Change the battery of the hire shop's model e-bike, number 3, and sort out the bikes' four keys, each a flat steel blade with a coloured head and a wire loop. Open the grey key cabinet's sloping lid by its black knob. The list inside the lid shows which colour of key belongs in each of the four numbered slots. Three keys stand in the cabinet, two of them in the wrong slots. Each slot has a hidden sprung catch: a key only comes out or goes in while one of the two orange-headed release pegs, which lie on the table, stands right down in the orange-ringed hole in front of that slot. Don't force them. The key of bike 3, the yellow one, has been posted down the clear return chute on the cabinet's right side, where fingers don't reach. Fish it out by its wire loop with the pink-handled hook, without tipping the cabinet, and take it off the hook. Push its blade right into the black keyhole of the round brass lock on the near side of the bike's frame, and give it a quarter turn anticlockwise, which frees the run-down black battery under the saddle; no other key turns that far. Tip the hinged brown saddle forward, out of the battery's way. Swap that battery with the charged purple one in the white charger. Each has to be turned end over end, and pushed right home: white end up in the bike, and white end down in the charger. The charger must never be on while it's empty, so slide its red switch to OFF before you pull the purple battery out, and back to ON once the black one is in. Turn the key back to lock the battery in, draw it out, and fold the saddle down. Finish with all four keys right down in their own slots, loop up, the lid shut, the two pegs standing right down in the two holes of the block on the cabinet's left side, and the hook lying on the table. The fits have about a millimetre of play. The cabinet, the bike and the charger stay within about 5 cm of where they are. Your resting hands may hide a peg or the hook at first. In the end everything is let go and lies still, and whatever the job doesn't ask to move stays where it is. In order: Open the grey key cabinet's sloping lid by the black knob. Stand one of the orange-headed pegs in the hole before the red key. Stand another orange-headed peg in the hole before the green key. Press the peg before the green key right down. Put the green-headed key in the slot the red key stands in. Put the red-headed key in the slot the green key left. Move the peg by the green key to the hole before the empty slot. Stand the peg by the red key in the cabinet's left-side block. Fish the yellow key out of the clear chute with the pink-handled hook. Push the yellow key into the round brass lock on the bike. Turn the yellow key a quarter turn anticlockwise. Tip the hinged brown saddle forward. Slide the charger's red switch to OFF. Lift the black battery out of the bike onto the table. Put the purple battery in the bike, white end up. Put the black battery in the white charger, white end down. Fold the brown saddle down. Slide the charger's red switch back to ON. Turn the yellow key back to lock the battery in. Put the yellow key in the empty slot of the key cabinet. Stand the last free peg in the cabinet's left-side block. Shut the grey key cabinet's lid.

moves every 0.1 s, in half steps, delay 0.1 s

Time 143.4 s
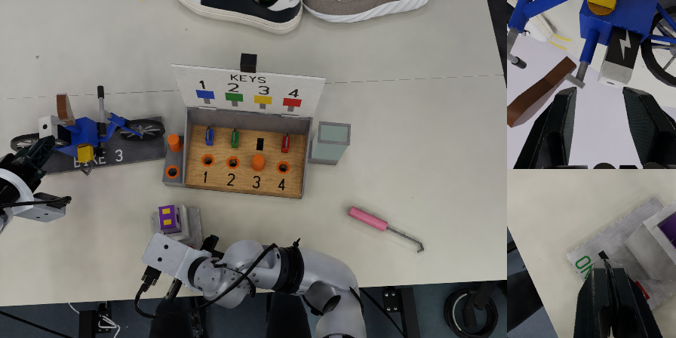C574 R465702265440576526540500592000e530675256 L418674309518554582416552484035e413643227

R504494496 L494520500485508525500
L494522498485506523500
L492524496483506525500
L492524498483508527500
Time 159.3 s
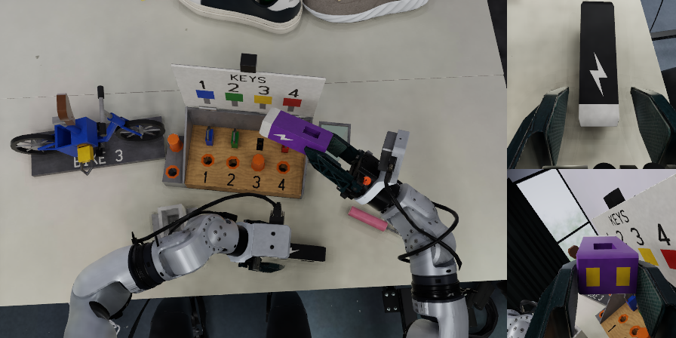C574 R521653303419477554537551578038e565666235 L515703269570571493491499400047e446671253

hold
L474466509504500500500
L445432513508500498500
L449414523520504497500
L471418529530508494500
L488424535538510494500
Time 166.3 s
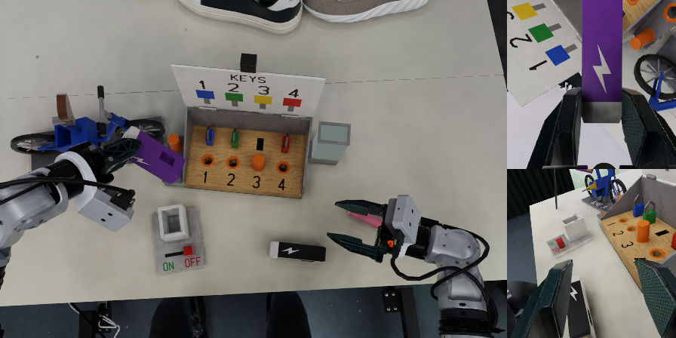C574 R532678279405516527529519594049e570661222 L456659302551564557435572476026e416642237

R512556465505484472500 L414504490513496527490
R514560465503484472500 L414508494511496527490
R512564465503484472500 L414508496513496527490
R512564467503486474500 L416506498511494525490
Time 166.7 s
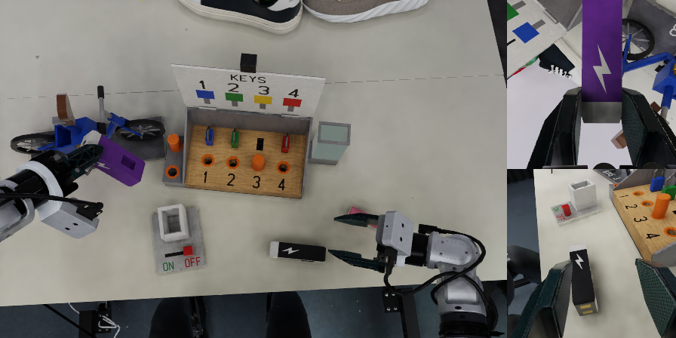C574 R533686273406530518522509597049e570662221 L442660300539567563425563481026e414639231

R510576468503486472500 L414510502511492527490
R510586470503484472500e498508506 L415510508513492527490
R507582474503486474500e498506508 L421512508513490527490
R505554480499490484500 L419514516517490529490
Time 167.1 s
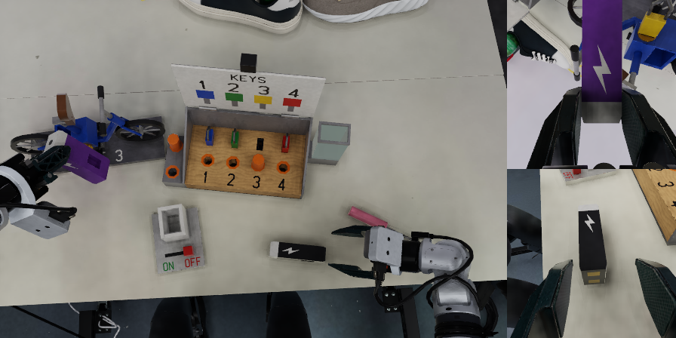C574 R534697269411543511513501599049e570663221 L429662301528567569416552483026e413637228

R505530486496496492500 L419512526521488529490
R503516490 L435506523517490523490
R502512492 L445508527517490521490
R502510492 L452510530519492521490
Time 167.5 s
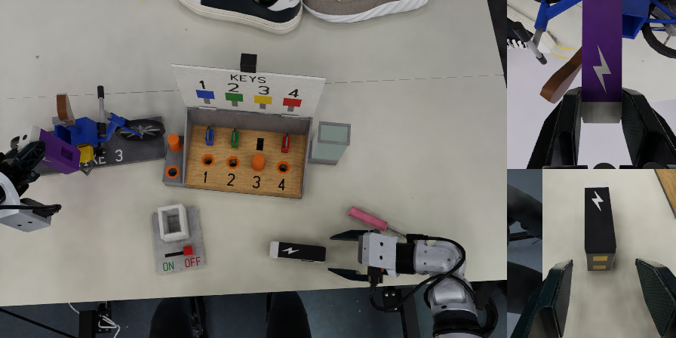C574 R535701268413548509510499600049e569663222 L419664305516563576410541485026e413638227

R502510492 L452514532519490521490
R502508494 L463506520513492515490
R502506496e504488504 L475506519509494512490
R500504496e506486504 L481510517509494510490
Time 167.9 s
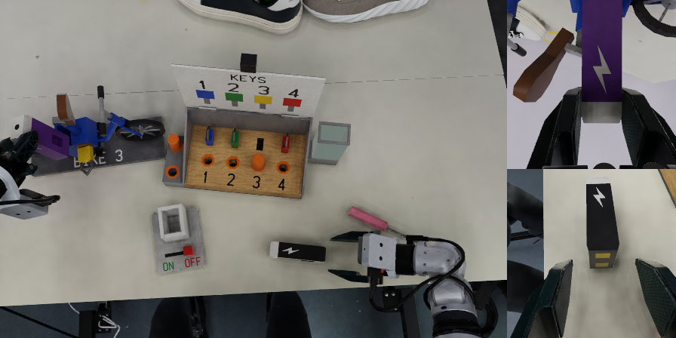C574 R535703267413549508510501600049e570663222 L415666310509556583407534488026e413641228

L481510519509494510490
R498496502 L483506517509494510490
L485508515507494510490
L483506513507494510490
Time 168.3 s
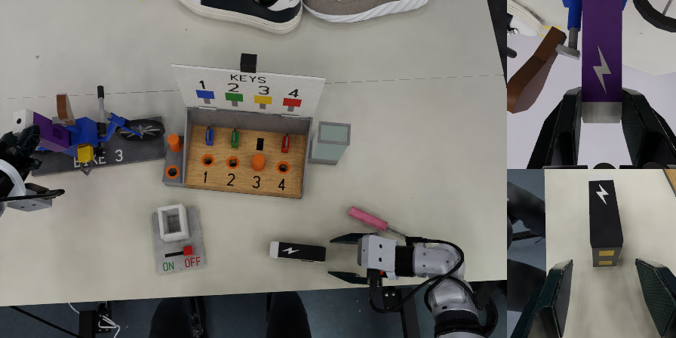C574 R535703267413548508510502599049e570662222 L414668313506551586406531488026e413643229

L483506513507494510490
L485508511506496508490
L486504505504496506490
L486502499
